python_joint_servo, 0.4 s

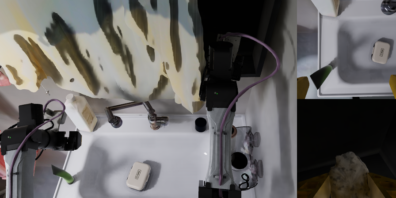R joints -2 107 135 -49 12 5, 504 -283 447, 90 -23 -36, -25 -97 -1, 39. L joints 13 77 97 -83 5 11, 275 277 294, 45 1 -89, 2 -100 0, 94. Camera -100 -189 1035, 59 19 -79, 11 -98 -16
right.servo_j([-0.034, 1.876, 2.365, -0.864, 0.201, 0.090])
right.gripper.move(0.039)
left.servo_j([0.229, 1.351, 1.689, -1.453, 0.093, 0.186])
left.gripper.move(0.094)

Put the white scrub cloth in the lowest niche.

right.servo_j([-0.041, 1.922, 2.362, -0.873, 0.165, 0.068])
right.gripper.move(0.034)
